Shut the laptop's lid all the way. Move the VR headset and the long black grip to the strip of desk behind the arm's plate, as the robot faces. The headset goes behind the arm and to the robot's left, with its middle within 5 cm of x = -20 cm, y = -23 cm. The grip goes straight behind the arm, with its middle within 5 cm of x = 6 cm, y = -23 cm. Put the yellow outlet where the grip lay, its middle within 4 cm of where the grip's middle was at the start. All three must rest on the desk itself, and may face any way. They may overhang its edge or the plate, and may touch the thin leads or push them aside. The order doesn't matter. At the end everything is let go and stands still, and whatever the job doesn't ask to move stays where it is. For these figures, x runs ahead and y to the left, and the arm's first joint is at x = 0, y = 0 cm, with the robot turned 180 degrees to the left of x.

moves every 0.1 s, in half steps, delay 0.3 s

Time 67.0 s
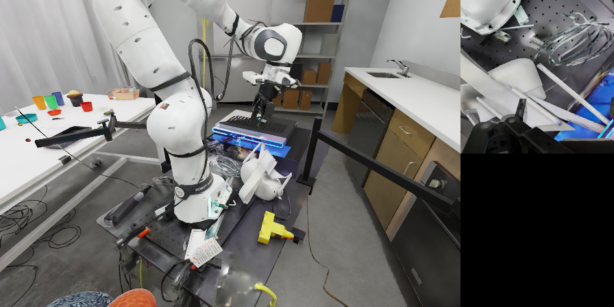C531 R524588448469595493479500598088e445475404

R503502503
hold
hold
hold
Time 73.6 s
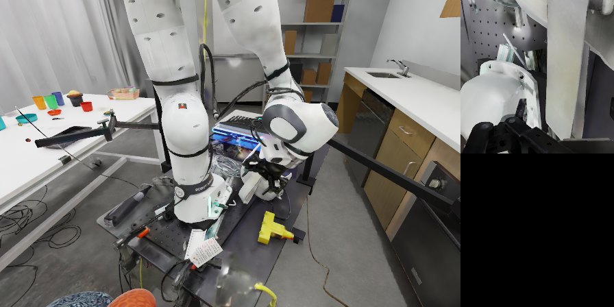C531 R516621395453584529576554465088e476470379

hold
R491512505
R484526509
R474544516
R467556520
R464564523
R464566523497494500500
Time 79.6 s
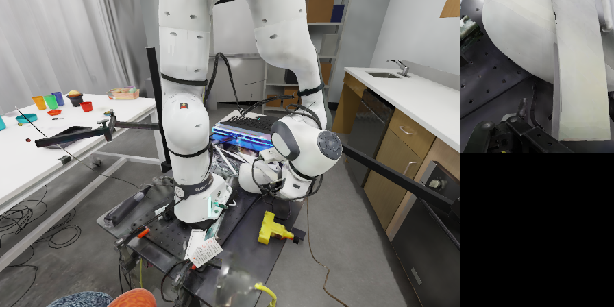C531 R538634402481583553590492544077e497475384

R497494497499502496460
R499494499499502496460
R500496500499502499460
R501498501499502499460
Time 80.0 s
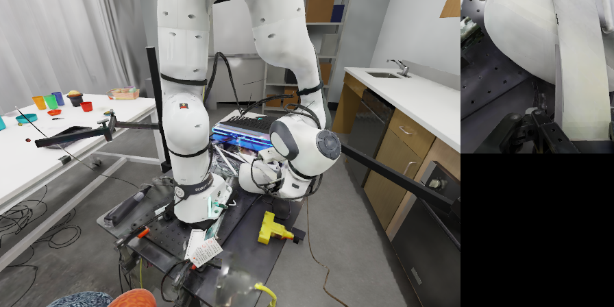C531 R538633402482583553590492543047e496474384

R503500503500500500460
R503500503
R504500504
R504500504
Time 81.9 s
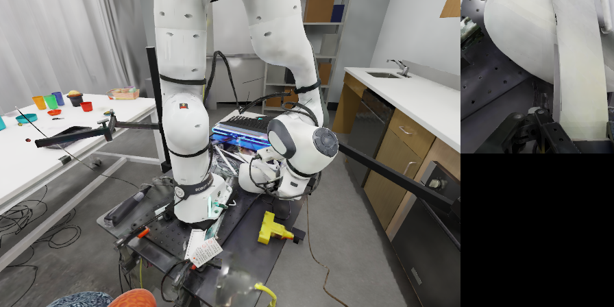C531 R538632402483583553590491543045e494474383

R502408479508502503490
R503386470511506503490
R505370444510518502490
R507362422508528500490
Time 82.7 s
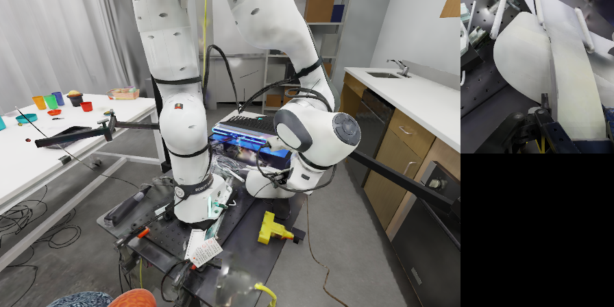C531 R542616391485582555594494534045e478470377

R474382390503538503490
R463390387503538503490
R446402383503536503490
R435410383504536502490
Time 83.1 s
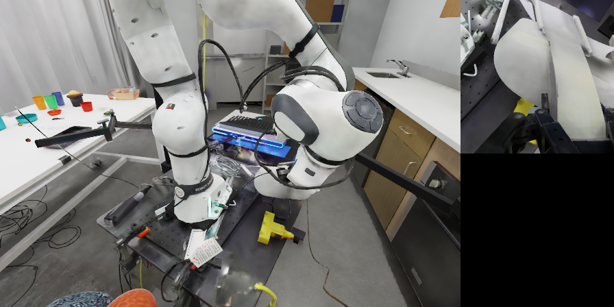C531 R544600373497582558599494514045e461470374

R422422384504534502490
R415430385504532502490
R409436388503530500490
R406440390503528500490
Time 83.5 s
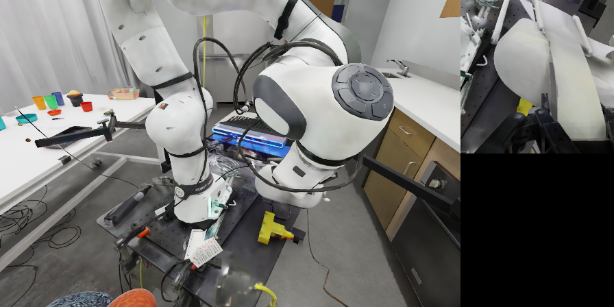C531 R538588353508582557600495493045e449472377

R404444390503528500490
R402446392503526500490
R396450397503524500490
R389452401503522500490
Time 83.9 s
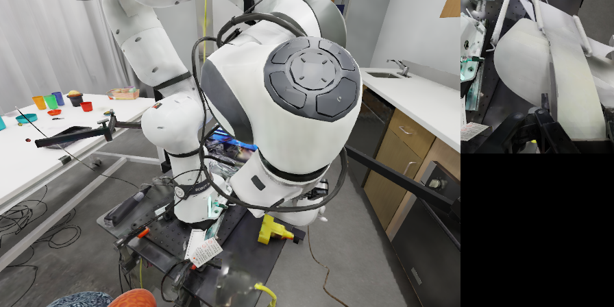C531 R524580332520581555596494474045e442474380

R379458411504520502490
R371462417503516500490
R361470430503512500490
R355476438503510500490
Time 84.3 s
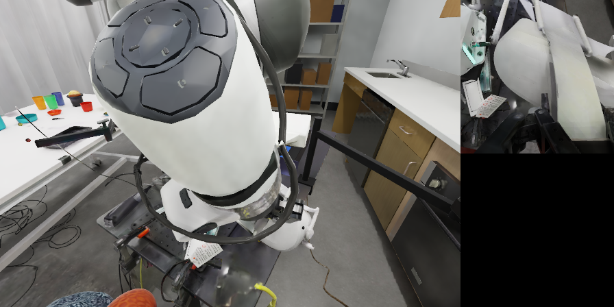C531 R510575317527581551592494460045e440474381

R349482455504506499490
R344488465504502499490
R342492477
R342494486503496500490
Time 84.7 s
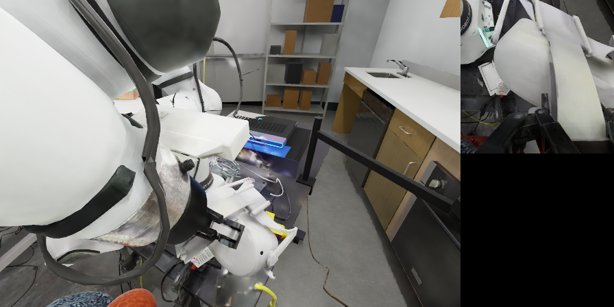C531 R490572306533582548586494450045e438475382

R342496491504496502490
R340496495
R340496495504494499490
R339494497504494499490
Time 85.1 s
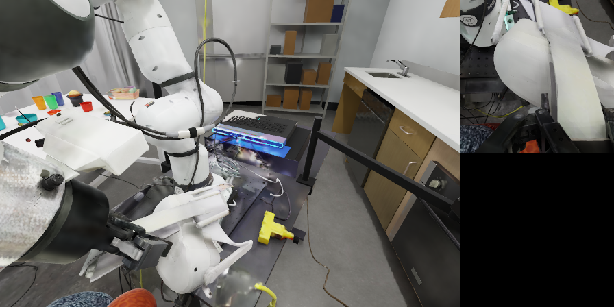C531 R467572301535581546584494446045e437475382

R339496503504494502490
R341498508504494502490
R345502524504494502490
R350504538506494500490
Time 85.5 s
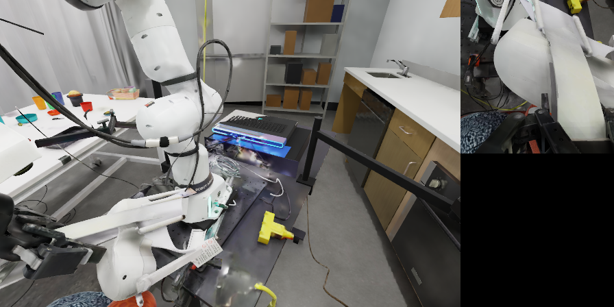C531 R440574299538581544582493443045e437475379

R359510563504494499490
R370516580504494496490
R389524603505494493490
R405532618503494492490
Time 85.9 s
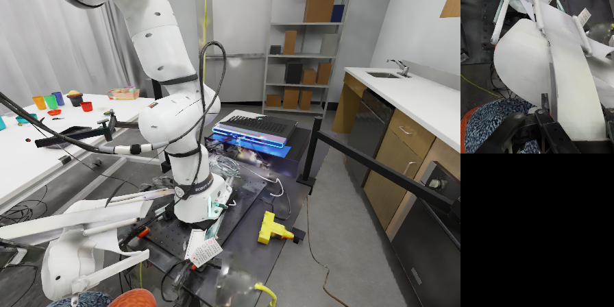C531 R420576302537582544581494442045e437476376

R426538632502494490490
R444546642500494489490
R461552646499494490490
R469556646497494491490e513498564
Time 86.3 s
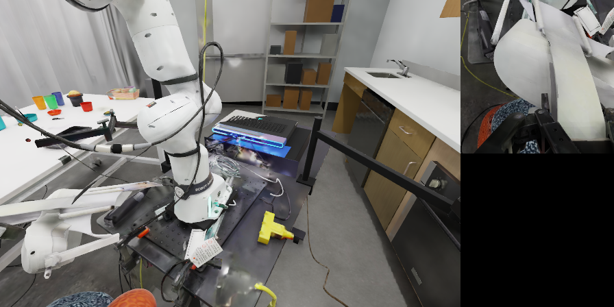C531 R400579318538581544580495440045e435477381

R478558646497492491490e513502573
R483558647496492493490
R496558646496492493490
R506556645493492493490
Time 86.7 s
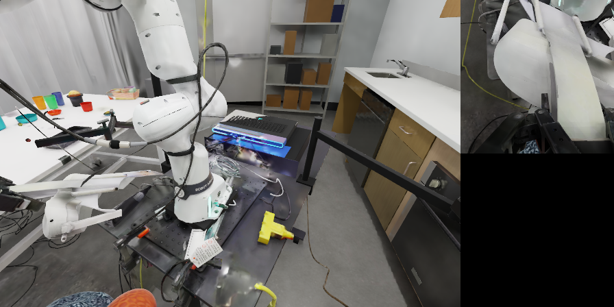C531 R393585338542580543578493438045e436476389

R522556644493494493490
R533554641490494493490
R547554636490494493490
R559552631489494494490
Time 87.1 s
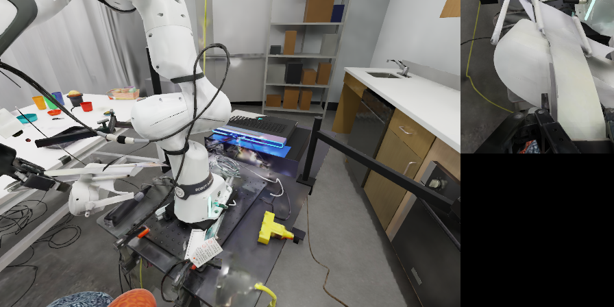C531 R391592361544578544577492437045e440476399

R569550624489492494490
R578550619487492495490
R585548615487492495490
R586546614486492497490
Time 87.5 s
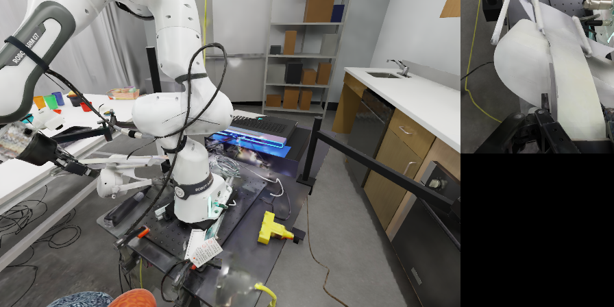C531 R396598385548577543575490435045e446478412

R586546611486492497490
R586544611486492497490
R583548601489492497490
R579552593490492498490
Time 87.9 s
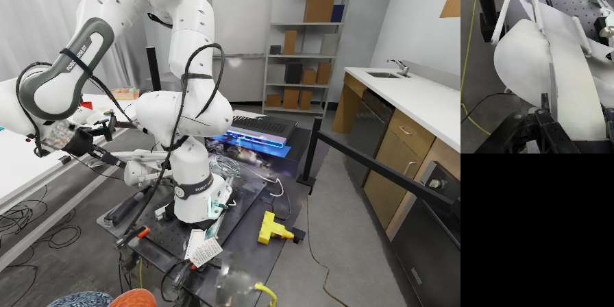C531 R407604405550576540574487434045e459482425

R569562575490490498490e580546545
R561572560490488498490e558540539
R549578541490488498490
R541582530492488500490
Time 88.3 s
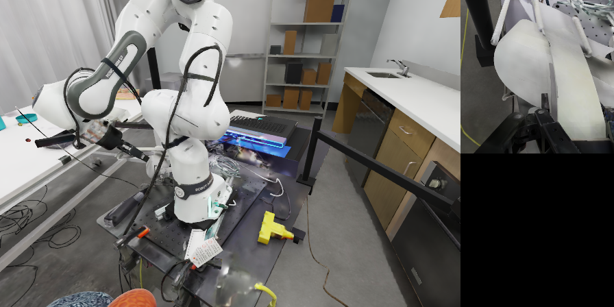C531 R419610424552576538572484432045e474486432

R525560512492486500490
R511538500493486501490
R499520490493486501490
R496518484493486501490
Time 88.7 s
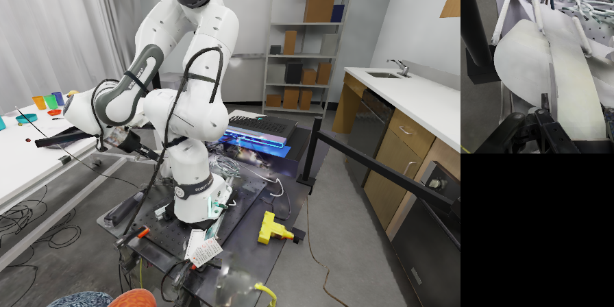C531 R428620433553576536571483432045e480490435

R496518484493486501490
R496518484493486501490
R496518484493488501490
R495516486493490501490
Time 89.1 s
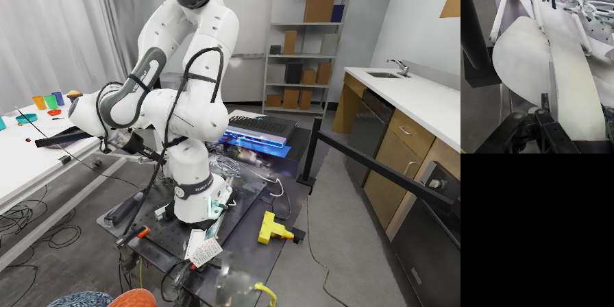C531 R429622434553576537572483432045e480490436

R496514487494492503490
R495514488494494503490
R496512490494496503490
R495510491494498503490
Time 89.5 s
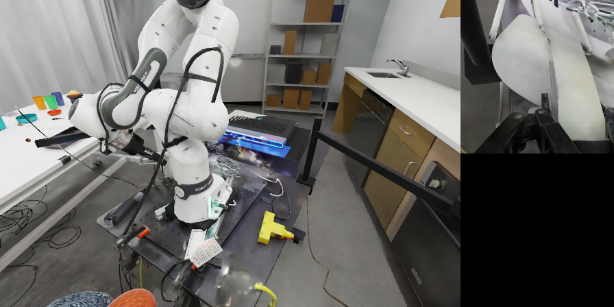C531 R429622434552576538574482435045e480490436

R496510493
R497508494
R496508496
R496508496
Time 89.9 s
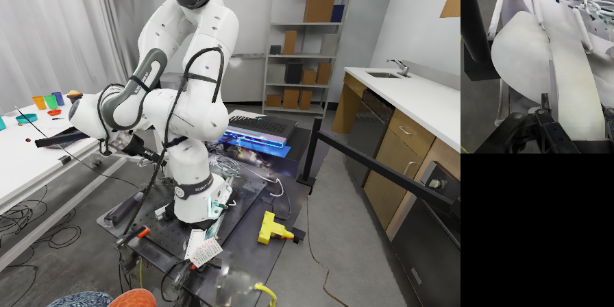C531 R429623433551577538575482436045e480490436

R497506497
R500504497
R500502497
hold
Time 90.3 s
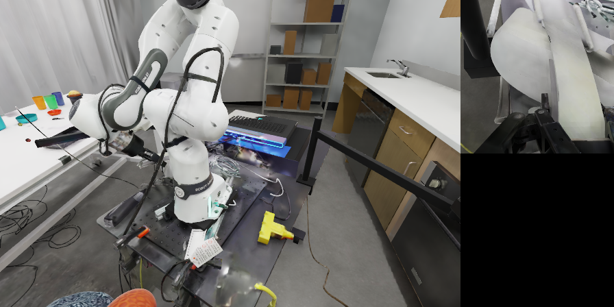C531 R429624433551578537575482436045e480491436

hold
hold
hold
hold
hold
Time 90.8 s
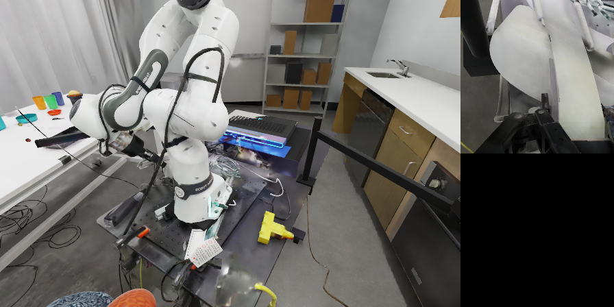C531 R429624432550578537575481437045e480491437

hold
R503500506506496497490
R502502511510494496490
R505504517516490494490
R506504521519490494490
R509502524521492494490
R508502523520496495490
R508504520517498495490
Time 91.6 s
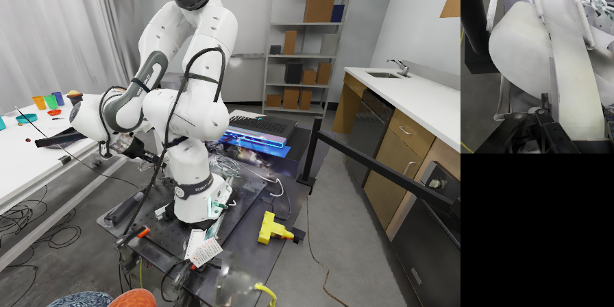C531 R428625433550577540577481439045e479492437

R506502519516500496490
R505504517514502498490
R502506517513504499490
R502504517510504499490
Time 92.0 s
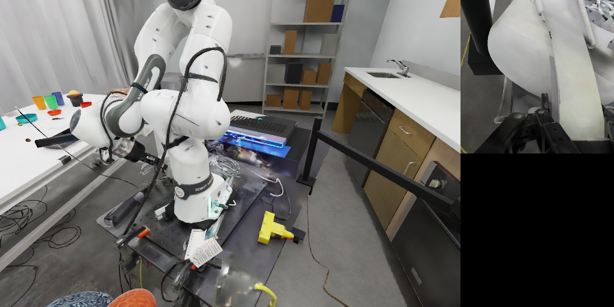C531 R429628434549575545580482442045e474491438

R499506517510506499490
R498508515508506500490
R497506514508506500490
R495508513508506503490
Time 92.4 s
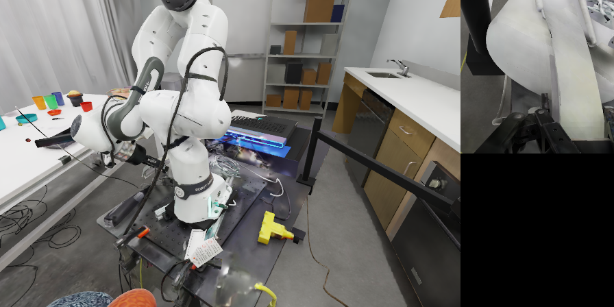C531 R430630434550573547580482443045e470492439

R494510511508506503490
R492508512508506503490
R491510511506504503490
R491512511506504503490e483510508
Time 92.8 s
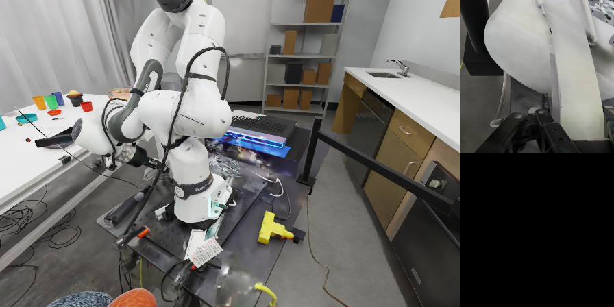C531 R430632434550572547580482443045e468493440

R490510512506506503490
R500500500500500500490
R500500500
hold
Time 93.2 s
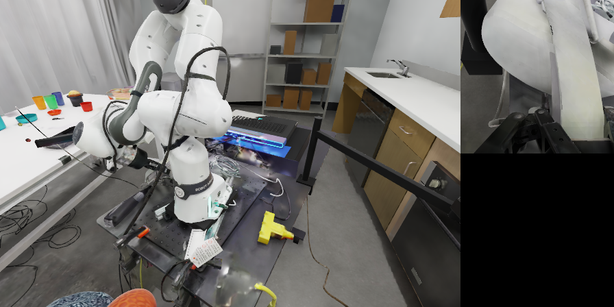C531 R431633434550572548580482443044e466493440

hold
R500500500500500500540
R500500500500500500540
R500500500500500500540
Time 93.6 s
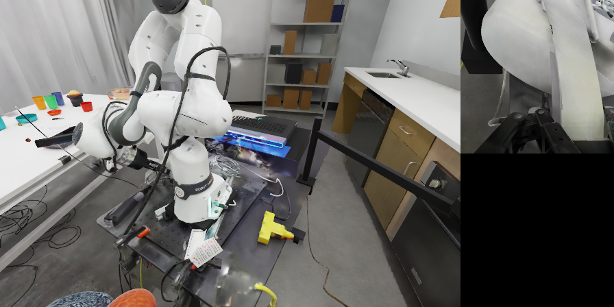C531 R431633434550572548580482443044e465494440

R500498500500502500537
R500496503501502501528
R500496503503502500520
R500496503503502500511
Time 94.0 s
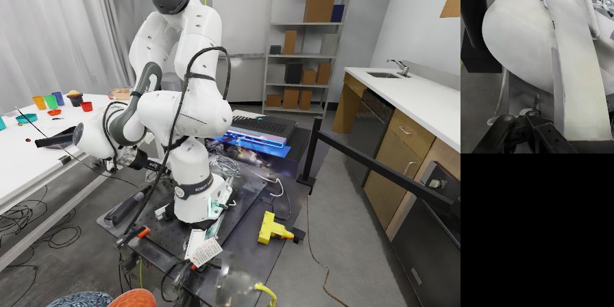C531 R431634433550572548581481444064e465494441

R500496503
R500496503
R500496503
R500496503
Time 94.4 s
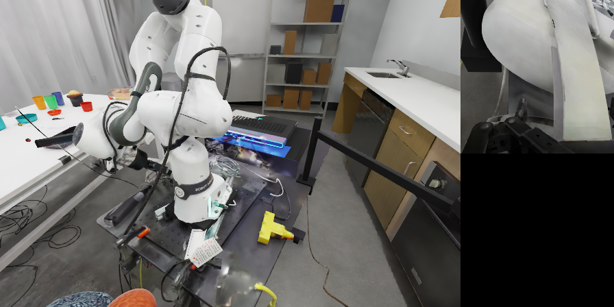C531 R431634433550572548581481444088e465494441

R500496503
R500496503
R500496503
R500496503
R490470493
R482444484
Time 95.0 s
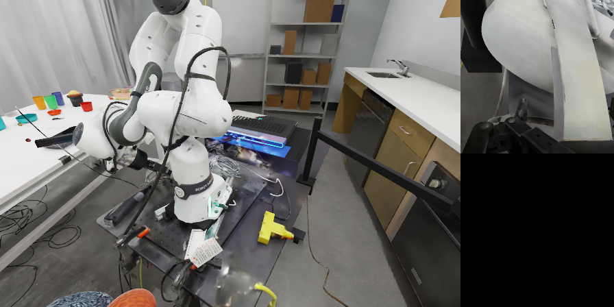C531 R431634433550572548580482443088e466494441

R471412472
R467392465
R469380463497496497500
R467378462496496496500
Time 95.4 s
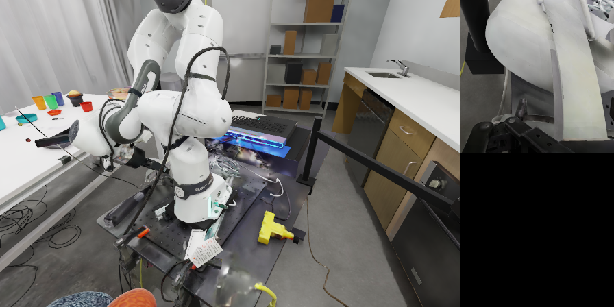C531 R428629432550572548580483442088e467493439

R478416474496496496500
R488454484493498495500
R499484493492498497500
R506498495490498495500
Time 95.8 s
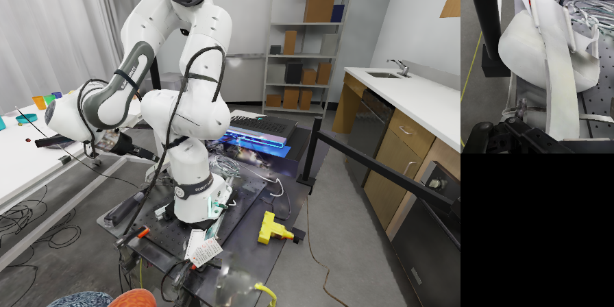C531 R423612427550571550580485442088e473488435

R506500495492498497500
R505500493492498497500
R503500494494498497500
R502500496
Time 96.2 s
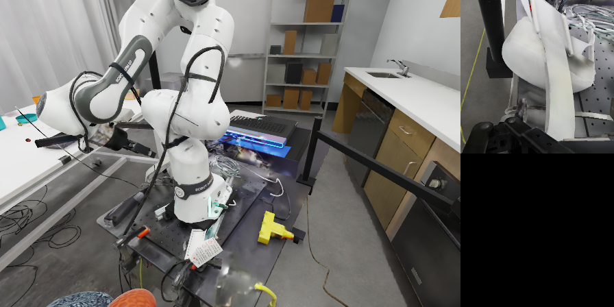C531 R421608426550571550580484442088e475488434

hold
hold
hold
hold
